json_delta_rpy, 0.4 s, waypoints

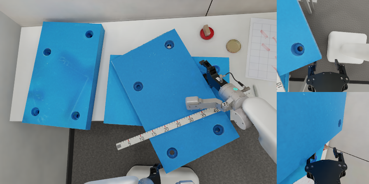R 689 -171 147, 71 34 -62, 56 27 79, 61. L 288 4 121, 2 -32 -95, -99 -11 2, 62. Camera 460 4 894, 19 11 -98, 0 -99 -11

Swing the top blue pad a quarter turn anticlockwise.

{"right": {"position": {"x": 6.1, "y": 16.0, "z": -3.3}, "rotation": {"roll": 0.5, "pitch": 0.6, "yaw": 5.8}, "grip": 0.88}, "left": {"position": {"x": -2.1, "y": -49.7, "z": 4.3}, "rotation": {"roll": -1.7, "pitch": -0.3, "yaw": 4.8}}}
